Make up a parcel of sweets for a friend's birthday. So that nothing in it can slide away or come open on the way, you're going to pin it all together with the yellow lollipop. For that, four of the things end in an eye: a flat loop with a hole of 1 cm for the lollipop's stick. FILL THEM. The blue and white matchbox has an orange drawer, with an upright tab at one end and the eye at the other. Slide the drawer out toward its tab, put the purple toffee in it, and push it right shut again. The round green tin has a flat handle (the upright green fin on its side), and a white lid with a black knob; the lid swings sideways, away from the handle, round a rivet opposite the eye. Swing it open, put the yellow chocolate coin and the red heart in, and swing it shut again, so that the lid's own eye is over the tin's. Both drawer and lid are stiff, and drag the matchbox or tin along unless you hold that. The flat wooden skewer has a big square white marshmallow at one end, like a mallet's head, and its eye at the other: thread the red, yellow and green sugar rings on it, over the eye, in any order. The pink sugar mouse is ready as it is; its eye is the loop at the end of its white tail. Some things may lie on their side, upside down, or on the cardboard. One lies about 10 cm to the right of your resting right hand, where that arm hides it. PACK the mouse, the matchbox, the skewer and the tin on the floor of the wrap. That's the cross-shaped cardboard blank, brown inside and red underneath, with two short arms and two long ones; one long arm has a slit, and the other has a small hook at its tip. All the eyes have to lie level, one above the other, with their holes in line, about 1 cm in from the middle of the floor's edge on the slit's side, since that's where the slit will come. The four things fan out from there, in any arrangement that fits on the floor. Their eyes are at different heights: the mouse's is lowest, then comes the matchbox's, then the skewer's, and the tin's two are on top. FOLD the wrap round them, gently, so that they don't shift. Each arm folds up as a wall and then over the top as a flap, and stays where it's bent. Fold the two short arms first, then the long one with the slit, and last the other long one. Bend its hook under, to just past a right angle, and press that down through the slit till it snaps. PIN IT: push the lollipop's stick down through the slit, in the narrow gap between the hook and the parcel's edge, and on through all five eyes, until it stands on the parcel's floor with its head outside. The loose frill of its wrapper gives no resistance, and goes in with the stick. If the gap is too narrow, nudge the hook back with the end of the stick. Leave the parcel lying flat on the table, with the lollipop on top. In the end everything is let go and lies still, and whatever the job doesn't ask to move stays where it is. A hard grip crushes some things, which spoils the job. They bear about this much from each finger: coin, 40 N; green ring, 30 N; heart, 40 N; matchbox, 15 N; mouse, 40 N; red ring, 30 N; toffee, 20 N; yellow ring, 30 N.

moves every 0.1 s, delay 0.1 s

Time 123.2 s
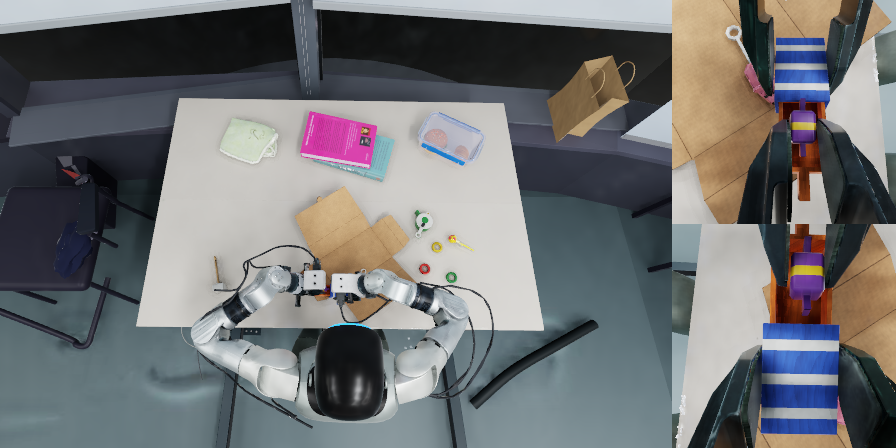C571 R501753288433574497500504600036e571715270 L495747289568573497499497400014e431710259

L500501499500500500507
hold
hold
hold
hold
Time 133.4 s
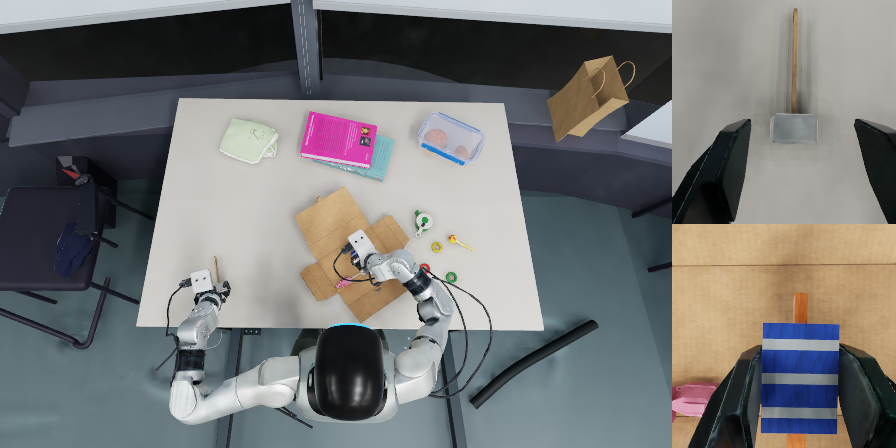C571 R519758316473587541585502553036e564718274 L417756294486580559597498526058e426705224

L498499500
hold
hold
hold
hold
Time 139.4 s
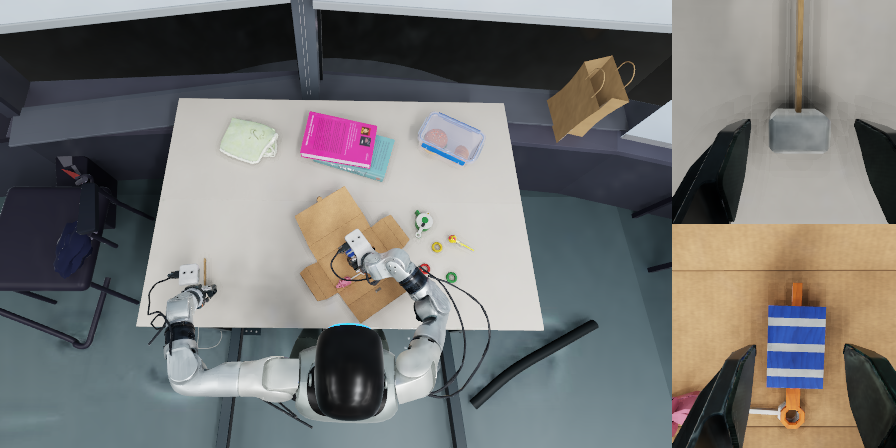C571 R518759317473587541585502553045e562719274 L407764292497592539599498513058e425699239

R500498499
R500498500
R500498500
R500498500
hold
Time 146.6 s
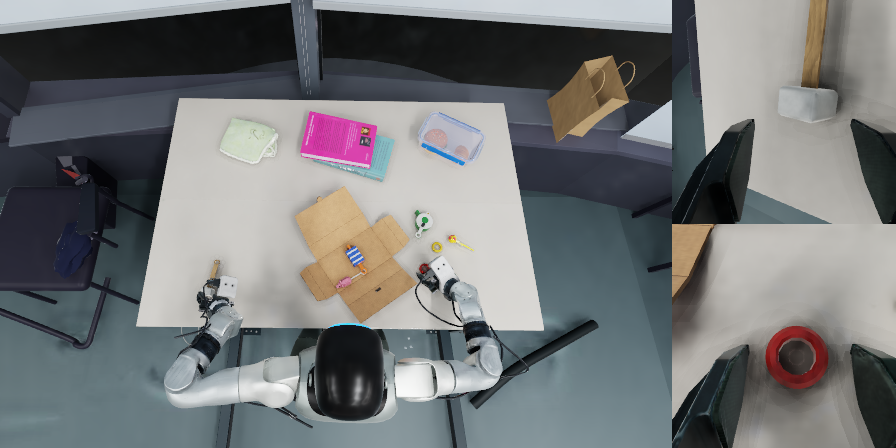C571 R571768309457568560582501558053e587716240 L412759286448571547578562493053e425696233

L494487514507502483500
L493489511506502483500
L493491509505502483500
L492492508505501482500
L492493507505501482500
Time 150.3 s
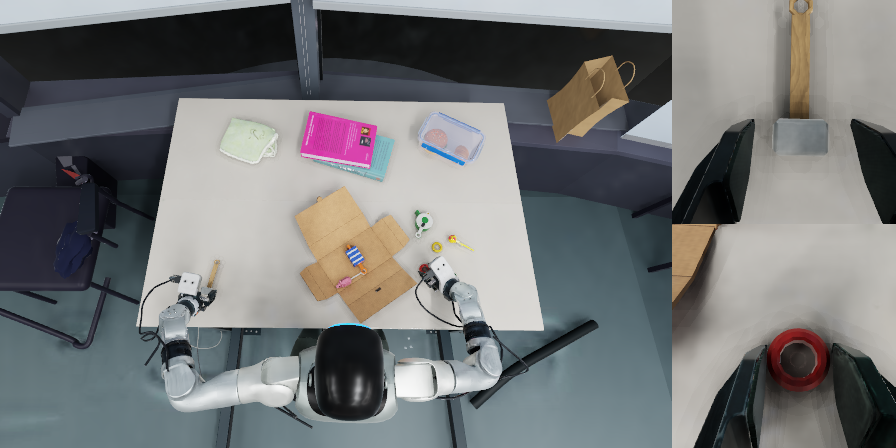C571 R571768309456567559581501558033e587716240 L409762292512581557598498481053e425700231

L498512496
L499511497
L499509496
L499506496
L499504497
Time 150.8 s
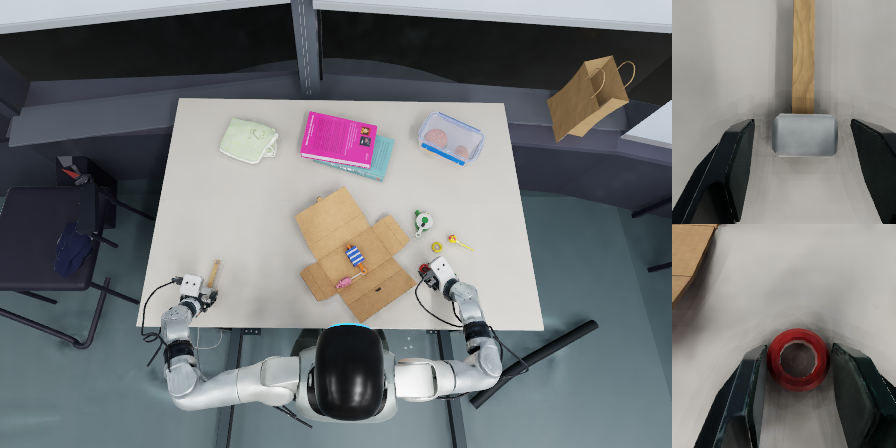C571 R571768309456567559581501558033e587716240 L409765291512582556598498481053e425703232

L499503498
L499502498
L499501498
L500501499
hold
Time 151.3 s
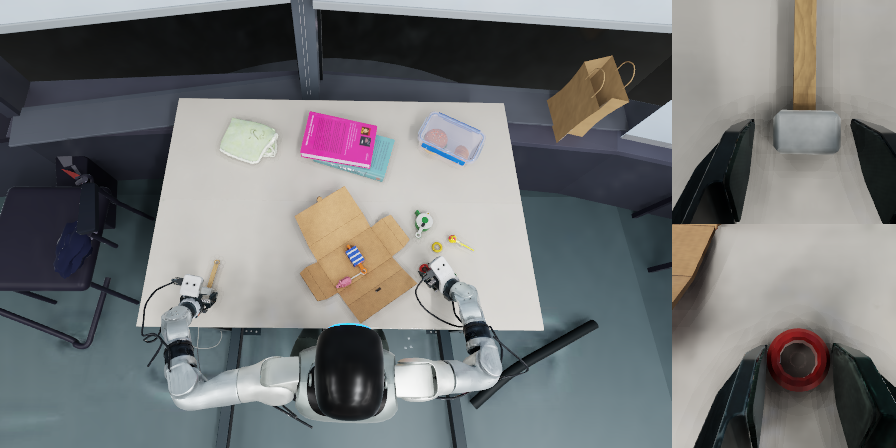C571 R571768308456567559581501558033e587716240 L408766291512582556598498481053e425703232

L500501499499501500466
L500500500499500500466
L500500500500500500478
L500500500500500500487
L501500500500500500487
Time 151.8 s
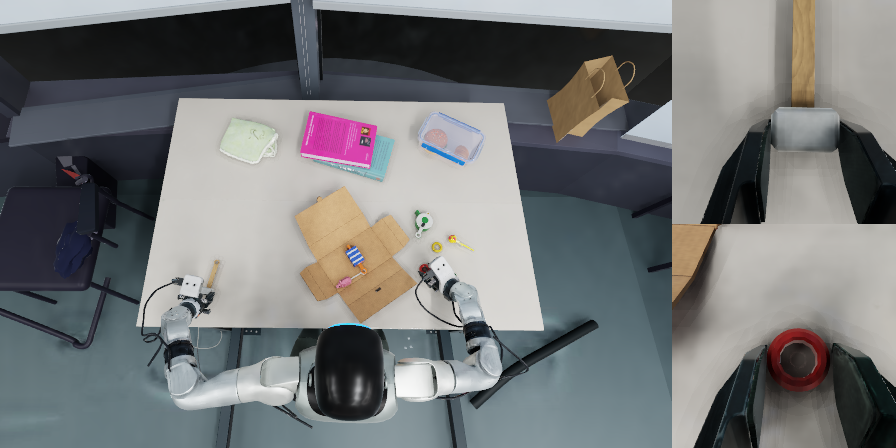C571 R571768308456567559581501558033e587715240 L408766290512582555598498481034e425703231

L500500500500500500487
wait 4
R498482499501498503490 L509483501502504498490
R497463498501496505490 L517466501503507496490
R491456495503494509490 L532465506507511493490
R484460493505492513490 L543469517513514490490
R483470492505493513490 L540480514512513491490
R483470492507492512490 L538487507509513492490
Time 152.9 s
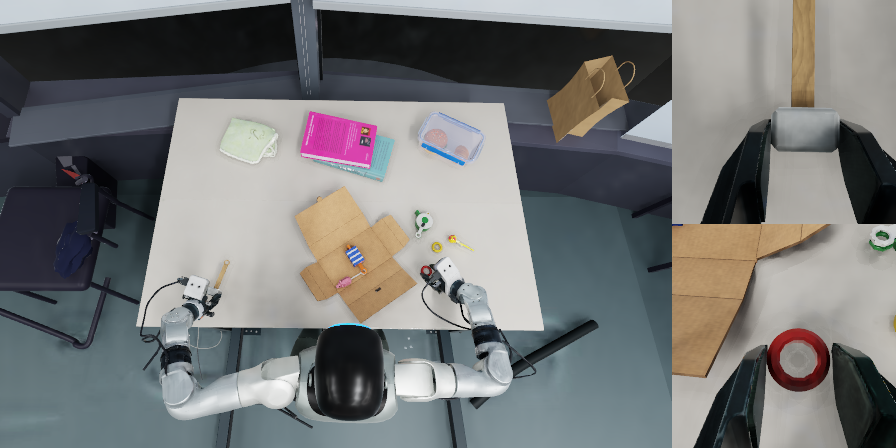C571 R568757305446563556577509563032e589709237 L418758289525579556594493468034e426697228

R481470490507491513490 L539491503508513492490
R482473490506492512490 L537493502507512493490
R481472489506492512490 L538494501507512493490
R480473487506492512490 L541494500507513492490
R482474488506492512490 L538495499506512492490
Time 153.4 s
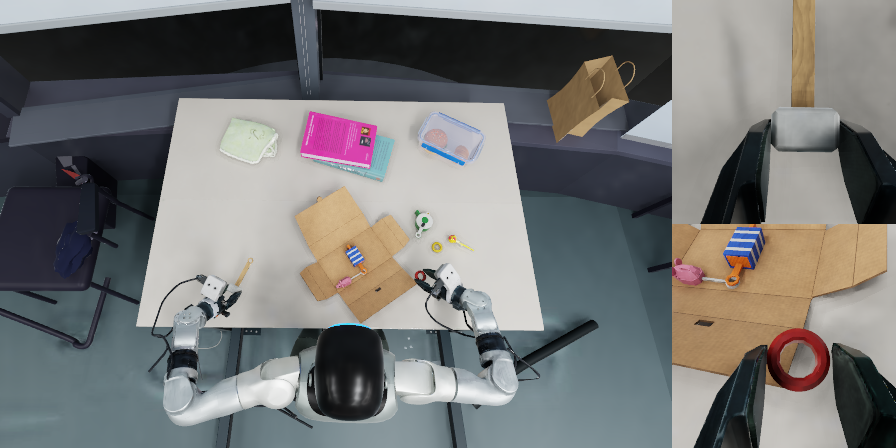C571 R561748298431550552567518572032e590706232 L434754291543569558586487451034e426698225

R482474488507492512490 L539495500506513492490
R481473487506492512490 L541495500507513492490
R482476487506493511490 L538496499506512492490
R482475487506492512490e499504490 L539497497506512492490
R481474485506492513490 L541496498506513491490
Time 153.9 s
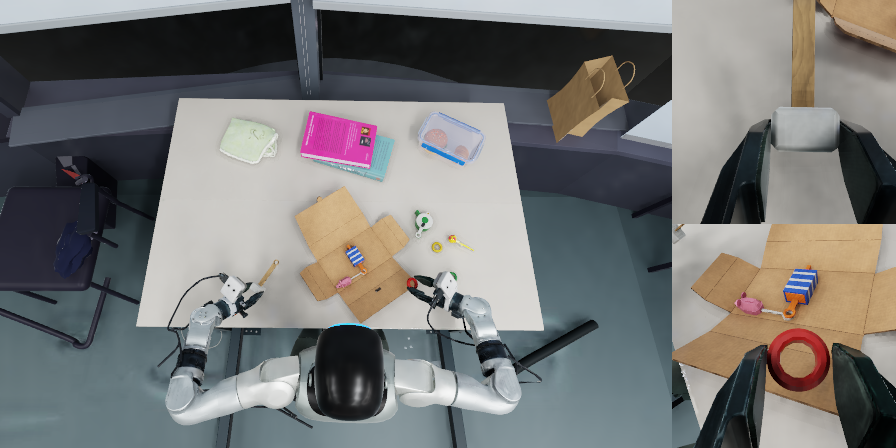C571 R553739292418534546555524580032e590704228 L450752291561558554574483435034e426701225

R483477486505493512490 L539496497506512492490
R483477485505493512490 L540497496505513492490
R482475484505492513490 L542497496505513491490
R483477485505493512490 L539497497505512492490e502521505
R490484491504496508490 L540498495505513491490e504523505
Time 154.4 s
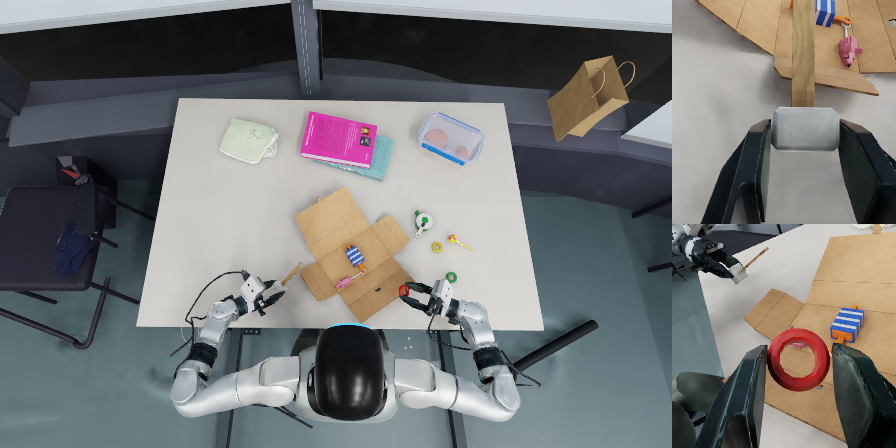C571 R545731285409517537541528587032e589705225 L467750291576545546559482421034e426707228

R496492497503499504490 L542498494505514492490
R500496500 L539498494504513493490
R500497500 L540497493504513492490
R500497500 L542497494504514492490
R500498500 L540497494504514492490
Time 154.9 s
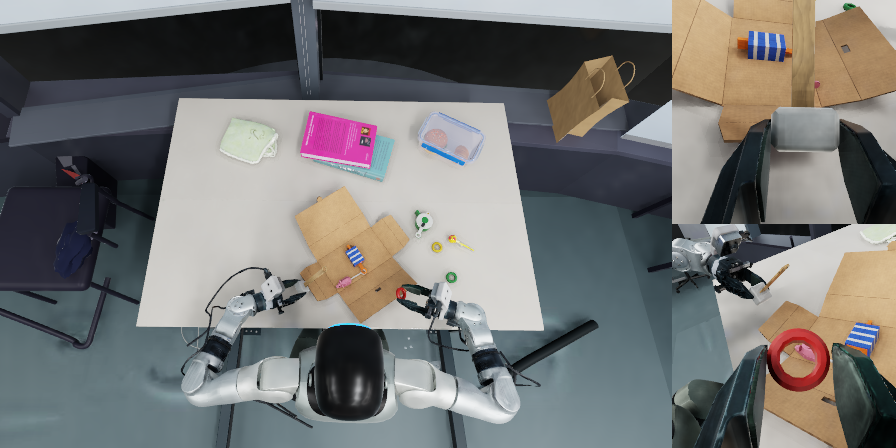C571 R543728284407513535537528589032e589706224 L483748291588533535542484411034e428716232

L541498493504514492490
L542497493505514492490
L539497494505513493490
L539497494505514493490
L539497494505514493490
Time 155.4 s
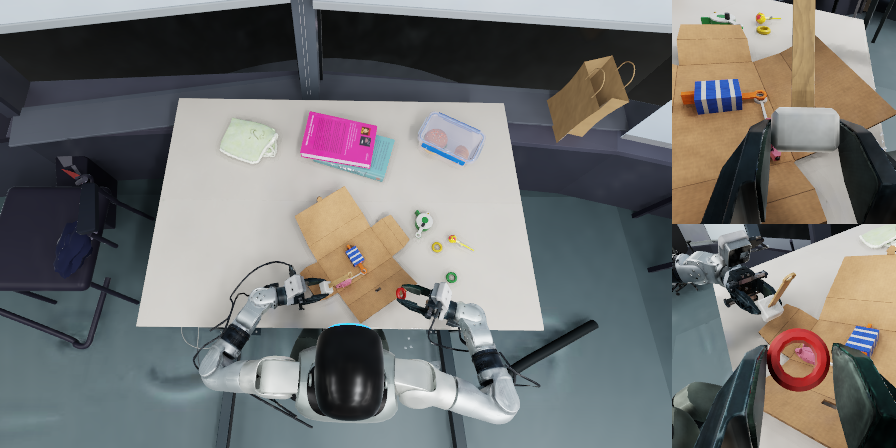C571 R543728284407511536537527589032e589706224 L499747290596520520523488403034e433727240

L538496494505513493490
L525498494503509495490
L521497494503508495490
L520495495503508495490
L522493496504508495490
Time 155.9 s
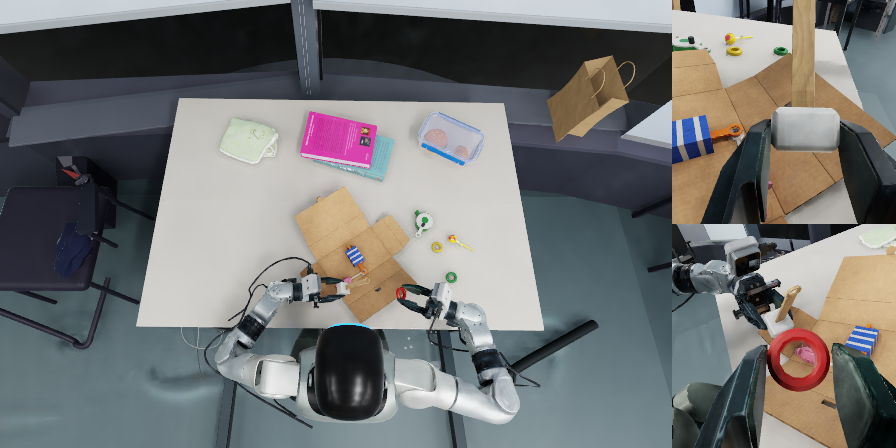C571 R543728284407511536538527589032e589706224 L510747289599513508509492401034e440733246

L519494496503507496490
L516495495503506496490
L514494495503506497490
L514494496503505497490
L514493496503505496490
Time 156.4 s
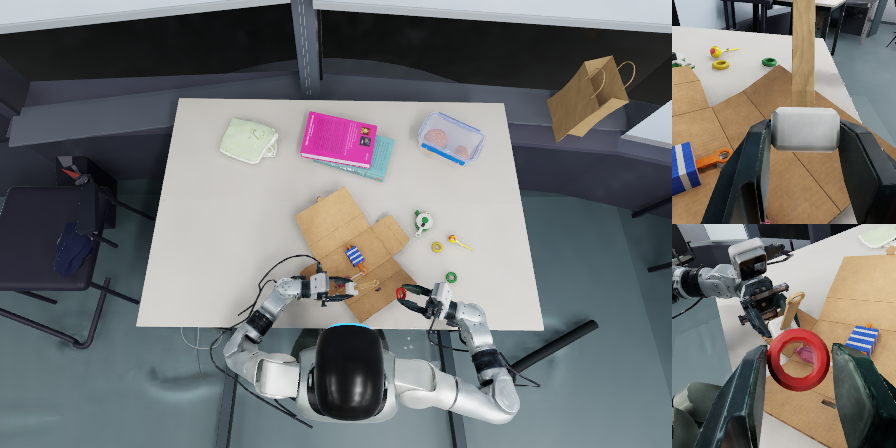C571 R543728284407511536538527589032e589706224 L516746289600509502502494400034e443735249

L514494496502505496490
L511493496502505497490
L508494495502504498490
L506494495502503498490
L506494496502503498490
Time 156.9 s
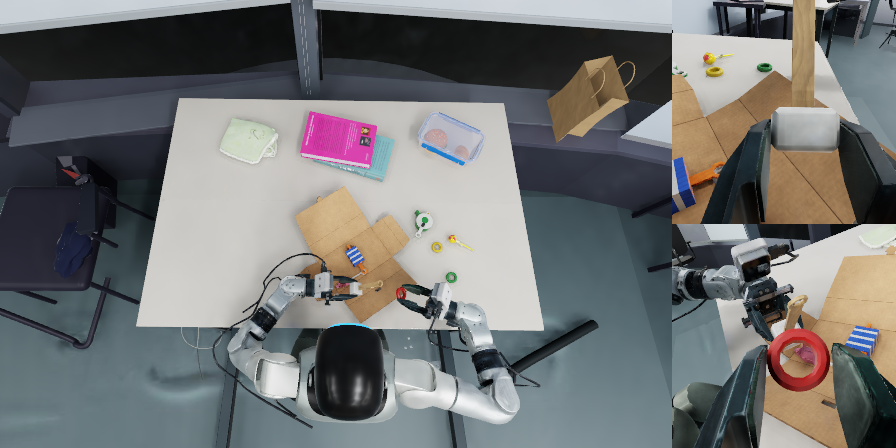C571 R543728284407511536538527589032e589706224 L518746289600508499499495400034e445736251

L506494496502503497490
L506494496501503497490
L504495497
L502496498
L502497498
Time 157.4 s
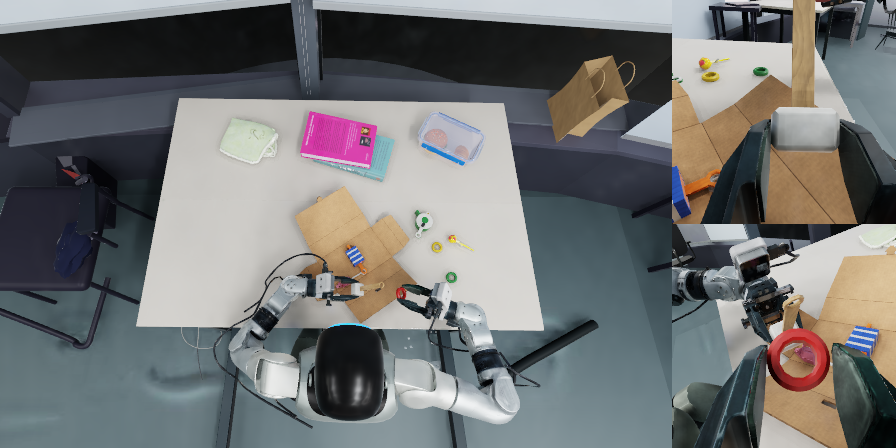C571 R543728284407511536538527589032e589706224 L520745288600506497497496400034e446737251

L501498499
hold
hold
R492496503
R486493506
R482491506
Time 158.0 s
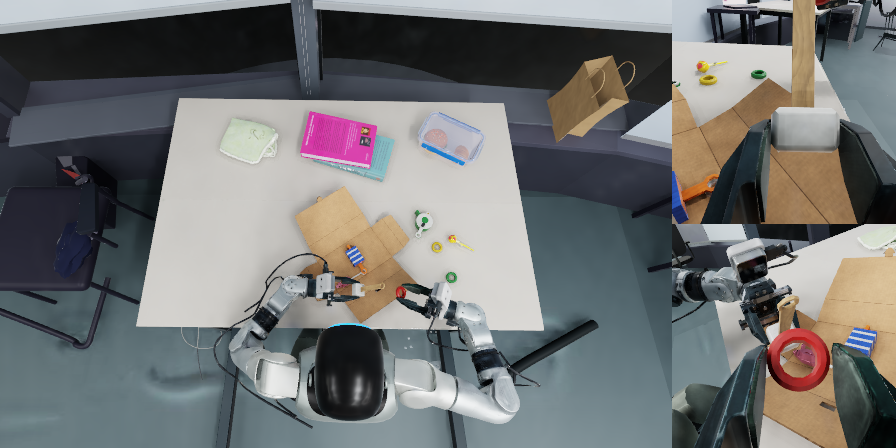C571 R542727284407511536538526589032e589706224 L520745288600505496497496400034e446737251

R488495504
R490496503498500499490
R491497503
R490496502
R491496502
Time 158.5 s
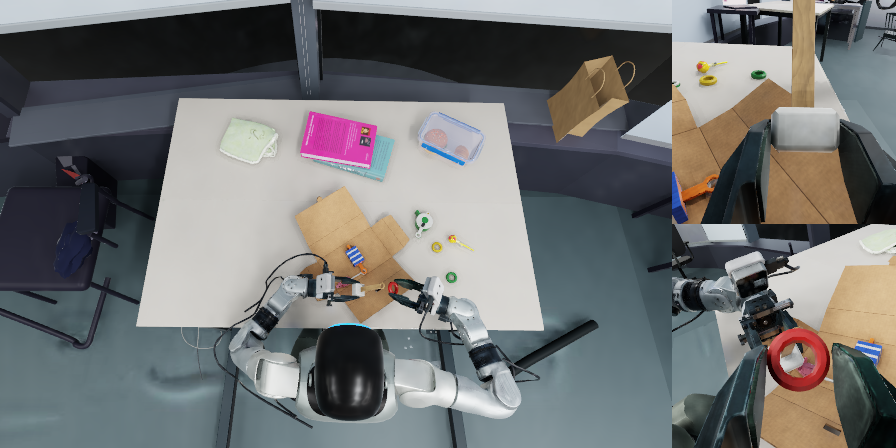C571 R538724287408512536538527588032e589705227 L520745288600505496497496400034e446737251

R491497502
R492497502499499499490
R492498502
R495499501
R497500500
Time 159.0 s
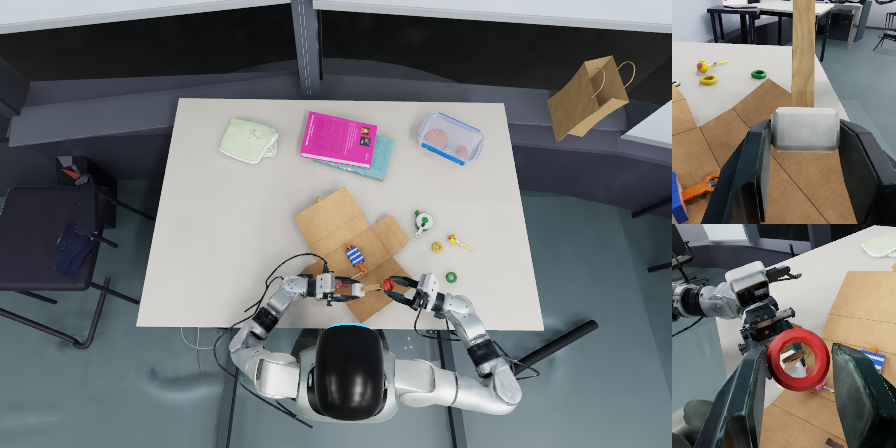C571 R534723288407512536538527589032e590704228 L520745288600505496497496400034e446737251

hold
hold
hold
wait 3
R498501500501500499490
R497503499501500498490
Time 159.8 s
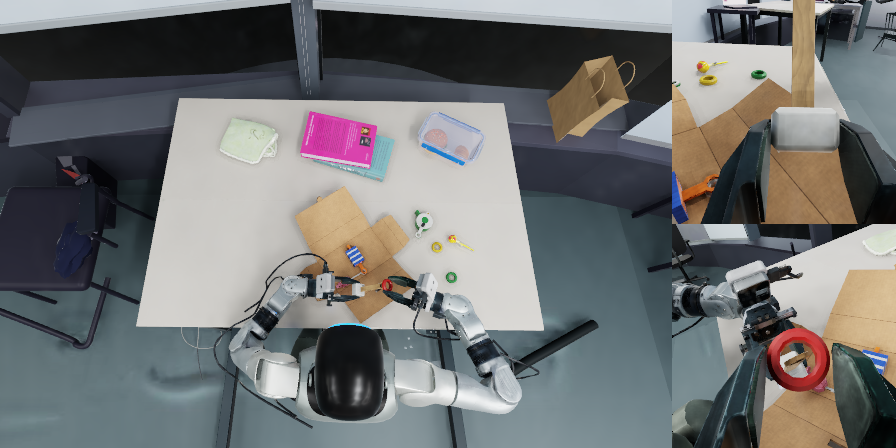C571 R534723288407513535538527588032e590704229 L520745288600505496497496400034e446737251

R496504499
R496505499
R495507500
R494509500
R493510500
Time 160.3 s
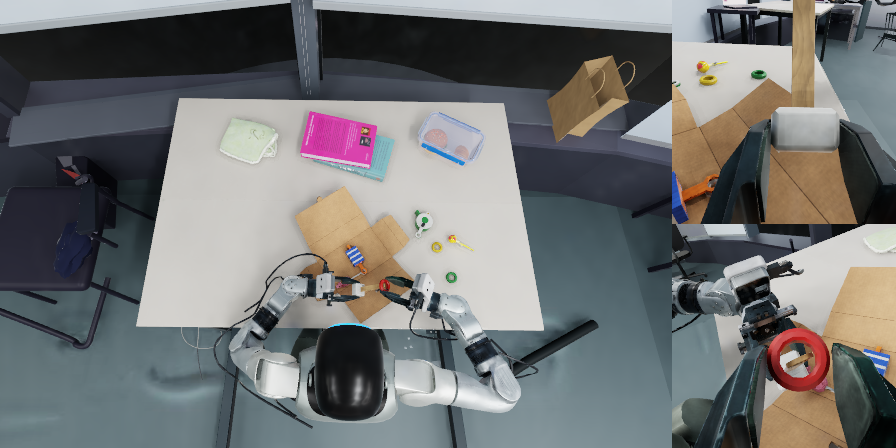C571 R532724288408514535538526589032e590705229 L520745288600505496497496400034e446737251

R493511499
R493511499
R493511499
R491515499
R489517499
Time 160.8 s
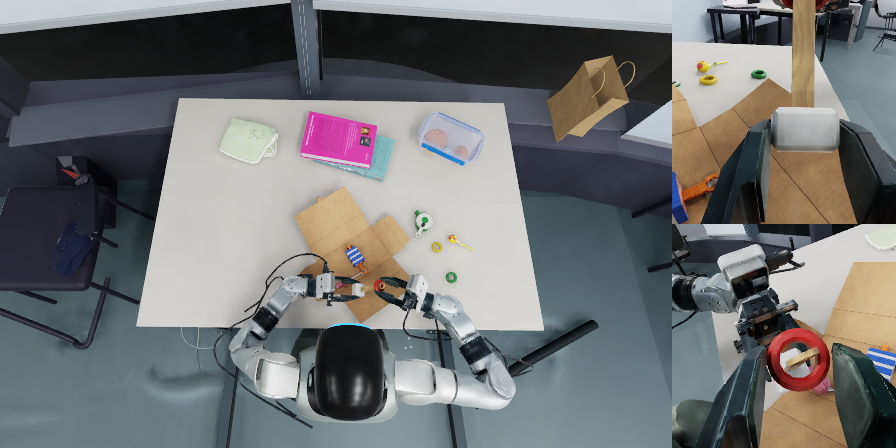C571 R529728288408514536538526589032e589709230 L520745288600505496497496400034e446737251

R489518499
R493513499
R494511499
R495510499
R494510500
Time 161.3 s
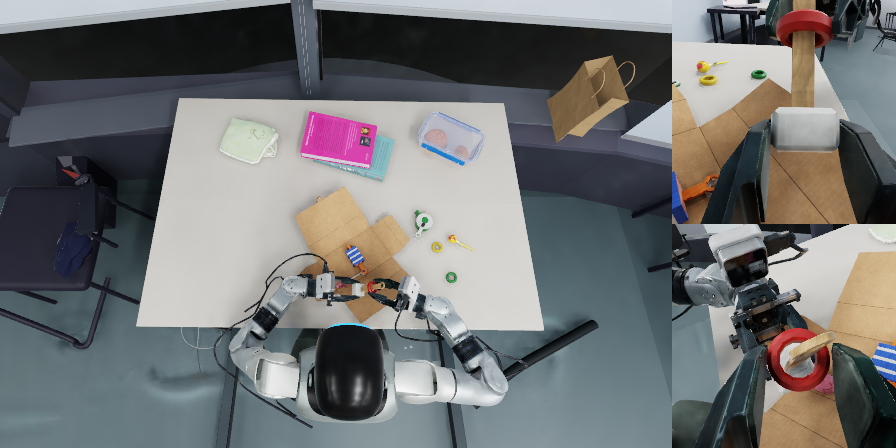C571 R525733288408514535538526589032e587714231 L520745288600505496497496400034e446737251

R494510500
R494509499
R494509499
R495507499
R497505499
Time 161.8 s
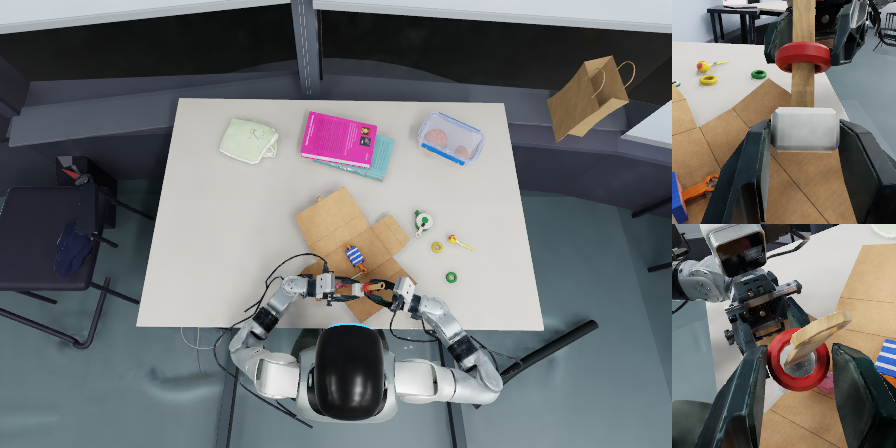C571 R523736288408514536538526589032e586717232 L520745288600505496497496400034e446737251

R498503499
R499502499
hold
hold
hold
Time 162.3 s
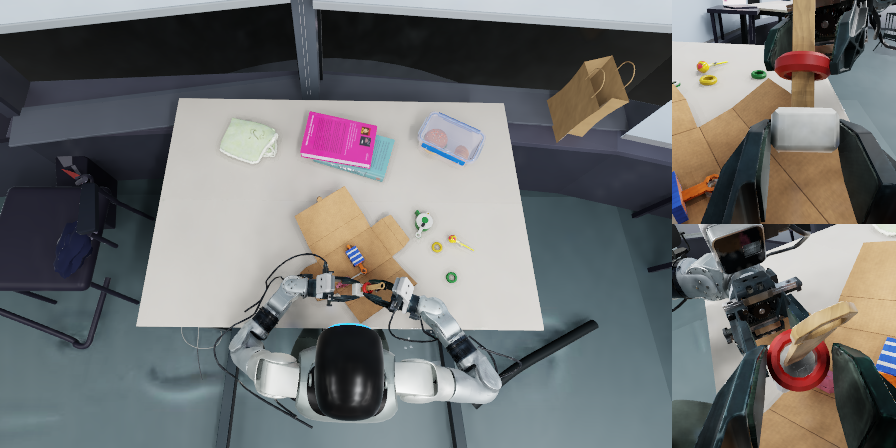C571 R523737288408514536538526589032e586718232 L520745288600505496497496400034e446737251

hold
hold
hold
R500499500500500500523
R500500500500500500523
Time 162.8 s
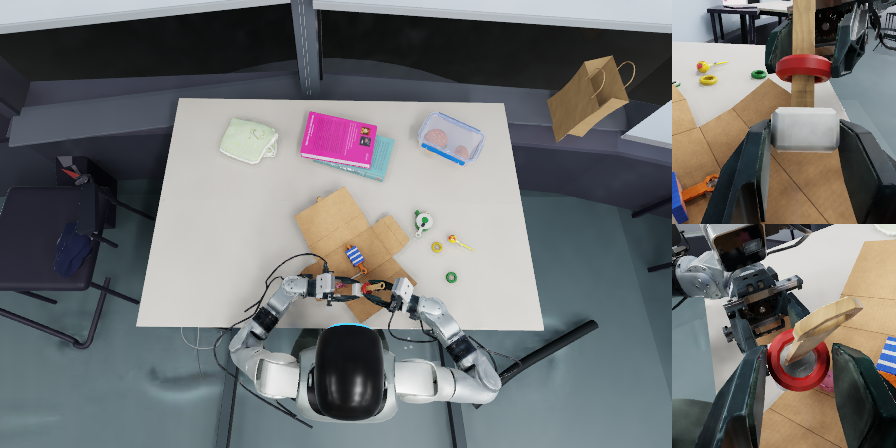C571 R523737288408515535538526589035e586718232 L520745288600505496497496400034e446737251

R500500500500500500515
hold
hold
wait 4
R507503496
R515506492
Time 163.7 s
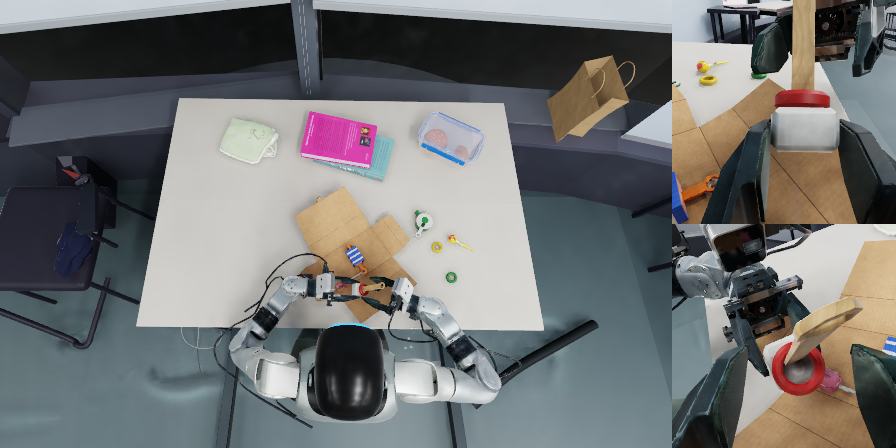C571 R523737288408514535538526589053e586718231 L520745288600505496497496400034e446737251

R522508490
R523507491
R526508505500504495500
R530509519499508491500
R528508523497510491500
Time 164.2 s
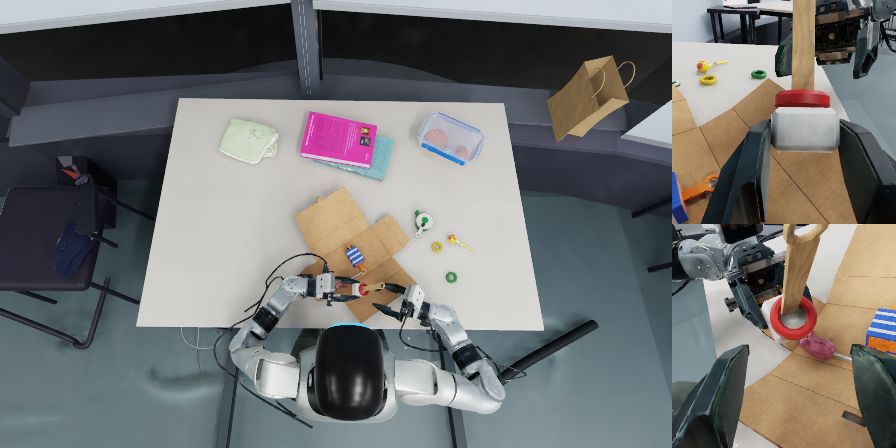C571 R532741285409517537541526588053e586716227 L520745288600505496497496400034e446737251

R530509526496512491500
R532509528496512490500
R530508526496511490500
R531509526496511490500
R532510527496512490500
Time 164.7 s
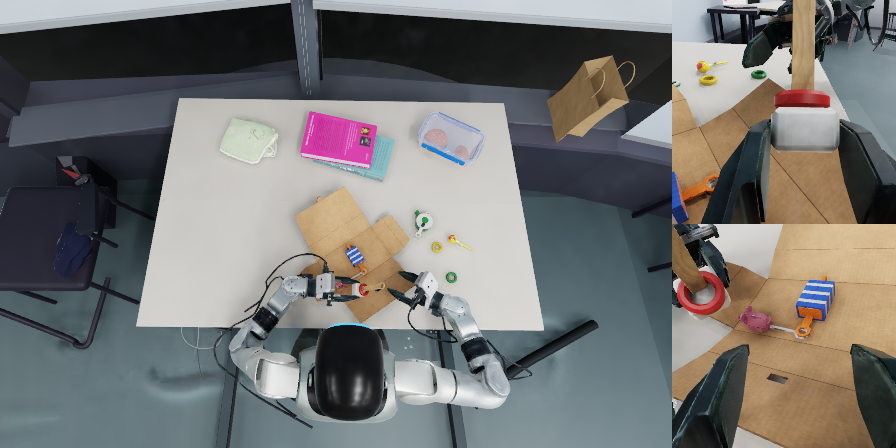C571 R544745295419532549556524579053e588713231 L520745288600505496497496400034e446737251

R531509526497512491500
R532510525496512490500
R534511526495512490500
R532510525495511490500
R533512524495512489500
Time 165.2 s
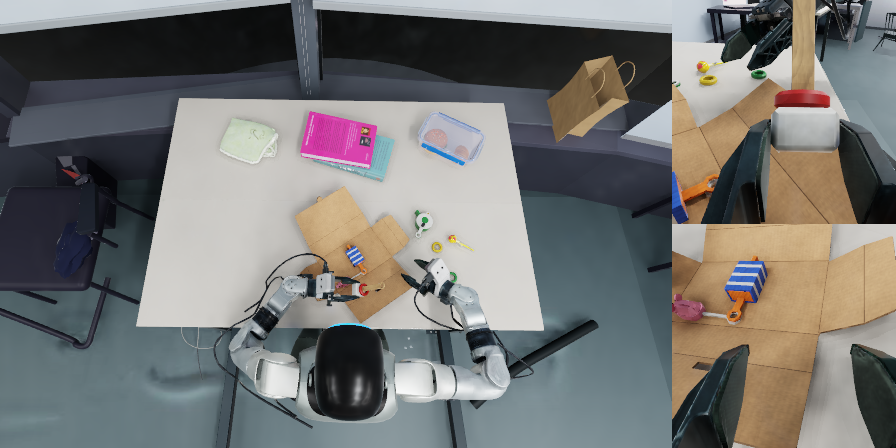C571 R556749306432544558571519568053e588712236 L520745288600505496497496400034e446737251

R535512525495513488500
R533511523496512489500
R534511524495512489500
R533511523495511490500
R533510522496511490500
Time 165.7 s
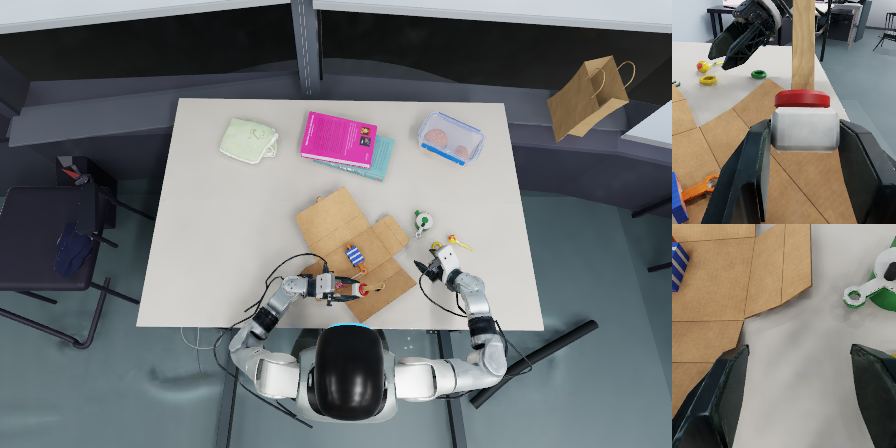C571 R567753316448556564582512556053e588712242 L520745288600505496497496400034e446737251

R525509513497508493500
R521507511497507494500
R518504512498507494500
R518503512498506494500
R516502510499506495500
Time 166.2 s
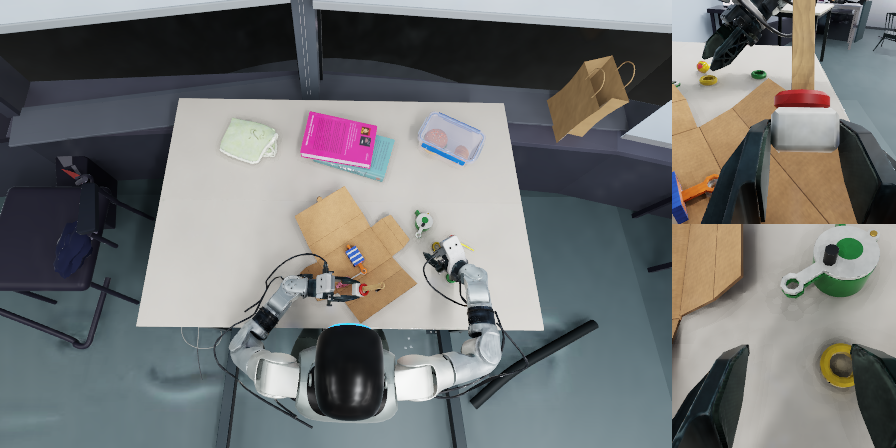C571 R576757322460563566588507547053e586713248 L520745288600505496497496400034e446737251

R514501509499505496500
R512500508499504497500
R512500508499504497500
R512500507499504497500
R511500507500504497500
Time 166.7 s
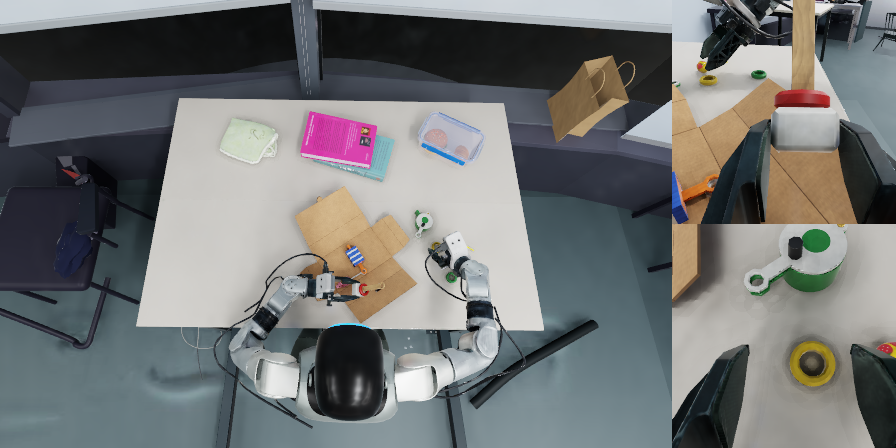C571 R580758325466567566591504542053e585713251 L520745288600505496497496400034e446737251

R509499506500503497500
R506498504
R504496503
R503496503
R503496503
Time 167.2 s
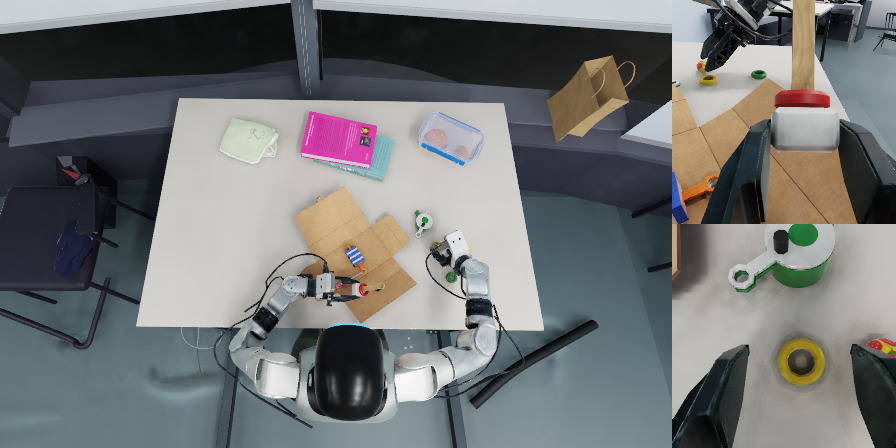C571 R581759325469568566591503540053e584714253 L520745288600505496497496400034e446737251

R503495503
R503497502
R503497501
R503497501
R502498501
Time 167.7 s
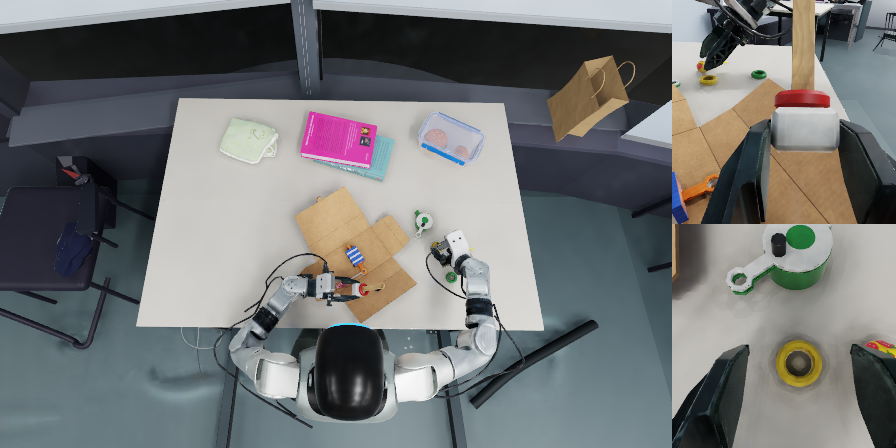C571 R582759326469568566592502540053e584713253 L520745288600505496497496400034e446737251

R501498501
hold
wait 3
R500508500
R500515501
R500519501
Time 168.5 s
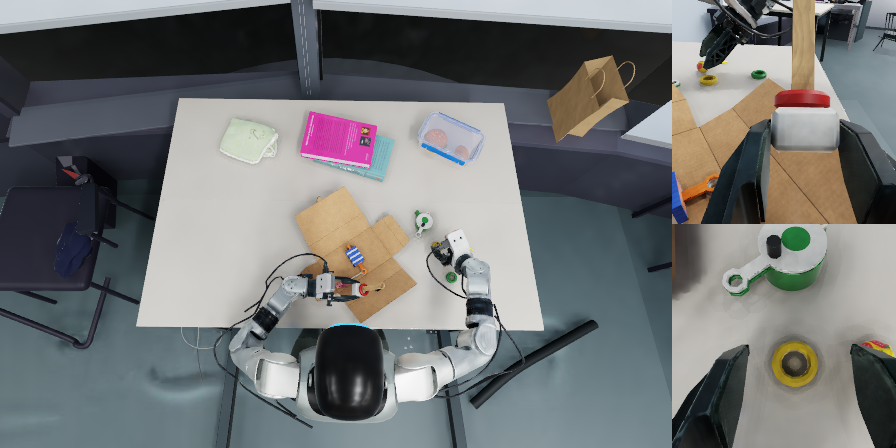C571 R583759326470568567592501539053e584714253 L520745288600505496497496400034e446737251

R499514500
R498511499
R497510499
R496512499
R497512499
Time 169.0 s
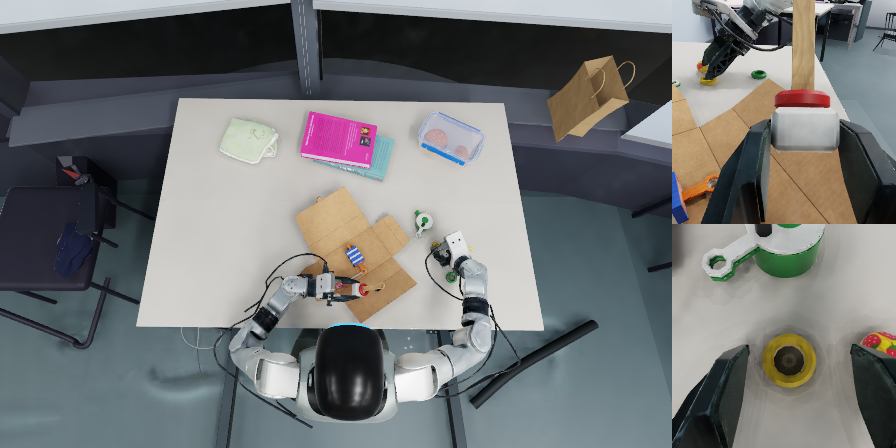C571 R583764326471568568592501538053e582716254 L520745288600505496497496400034e446737251

R497512500
R497511500
R496510499
R496507498
R496504499
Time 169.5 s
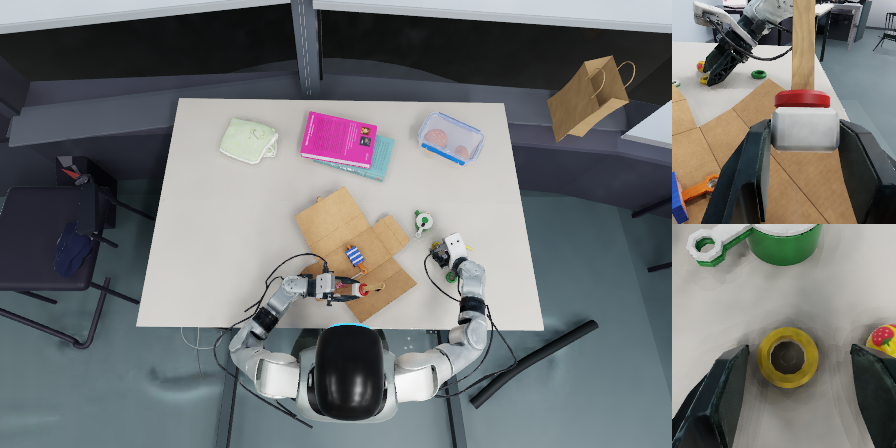C571 R584767327471568568592501538053e581718255 L520745288600505496497496400034e446737251

R496503499
R496504498
R495504499
R496502499
R498502499
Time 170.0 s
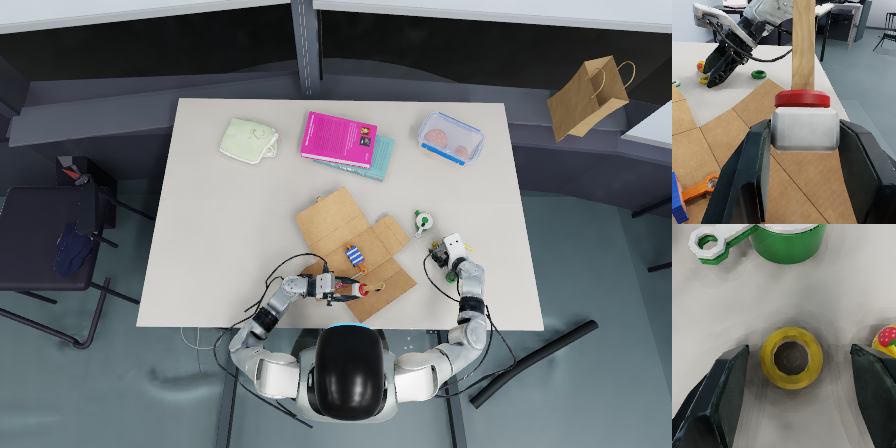C571 R583768326471568568592501539053e581718256 L520745288600505496497496400034e446737251

hold
hold
hold
hold
R500501500500500500471
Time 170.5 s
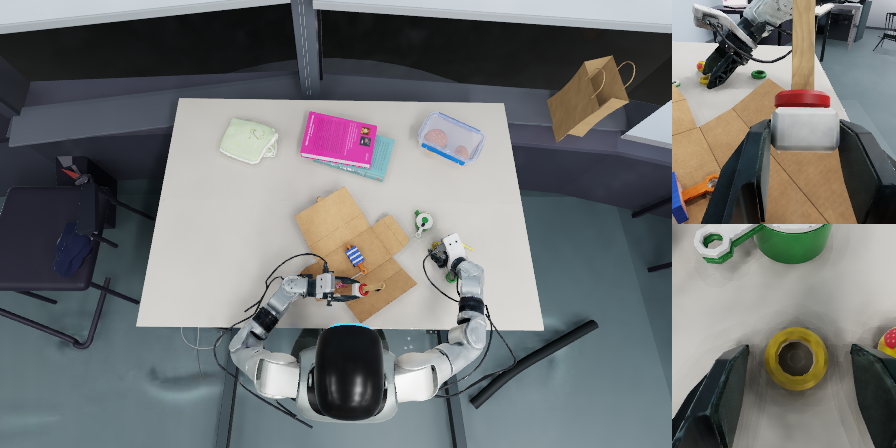C571 R582768326470568567592501539053e581719256 L520745288600505496497496400034e446737251

R500500500500500500471
R501501500500500500483
R501500499500500500493
R501500500500500500493
R500500499500500500493
